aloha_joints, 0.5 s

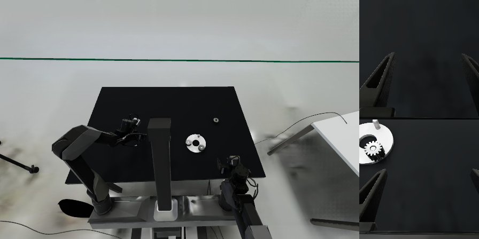R joints -1 1 -1 0 -2 0, 144 -339 133, 89 -3 -45, -3 -100 2, 94. L joints -34 81 -37 -19 14 5, 339 175 97, 59 -27 -76, -42 -91 -1, 72. Camera -128 -49 930, 56 -3 -82, -3 -100 2
[-0.591, 1.408, -0.653, -0.323, 0.242, 0.088, 0.76, -0.020, 0.024, -0.020, 0.008, -0.027, -0.007, 1.00]

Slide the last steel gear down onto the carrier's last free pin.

[-0.583, 1.395, -0.661, -0.304, 0.237, 0.086, 0.77, -0.020, 0.024, -0.020, 0.008, -0.027, -0.007, 1.00]
